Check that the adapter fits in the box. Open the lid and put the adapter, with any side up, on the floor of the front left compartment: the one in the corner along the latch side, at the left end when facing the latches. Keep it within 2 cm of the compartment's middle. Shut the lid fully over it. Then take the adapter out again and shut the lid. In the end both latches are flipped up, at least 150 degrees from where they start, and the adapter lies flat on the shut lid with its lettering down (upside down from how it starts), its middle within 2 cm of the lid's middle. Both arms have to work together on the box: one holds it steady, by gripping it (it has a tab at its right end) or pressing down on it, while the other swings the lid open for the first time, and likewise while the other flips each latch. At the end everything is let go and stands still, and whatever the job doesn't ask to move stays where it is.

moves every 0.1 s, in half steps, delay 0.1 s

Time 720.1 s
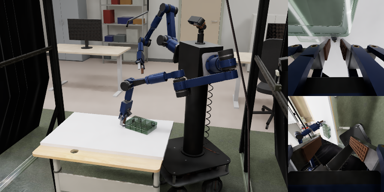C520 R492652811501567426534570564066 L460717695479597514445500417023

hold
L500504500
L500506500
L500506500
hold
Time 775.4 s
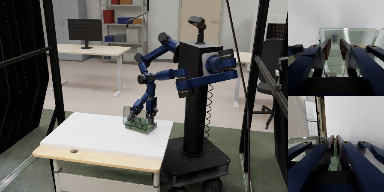C520 R470712705453534418511594533005 L512714684500600500446500416022

L504512499
hold
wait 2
L500502500500502500500
L500502500
L500504500
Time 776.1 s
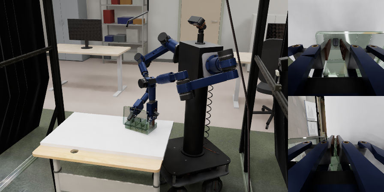C520 R470712705453534418511594533005 L513718684500600499445500416022

L500504500
L500504500
L499504502
L500506500
L502506501
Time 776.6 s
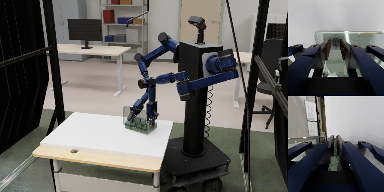C520 R470712705453534418511594533005 L513719684500600500445500416022

L500500500
L500500500
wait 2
L500500500500500500496
L500498500
L500498500500500500487
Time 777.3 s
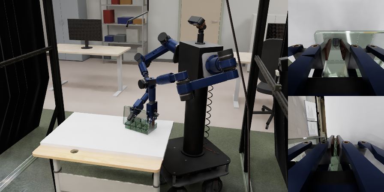C520 R470712705453534418511594533005 L513719684500600500445500416020

L500500500500500500490
L500500500500500500495
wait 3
L500496500
L500494500
L500456500
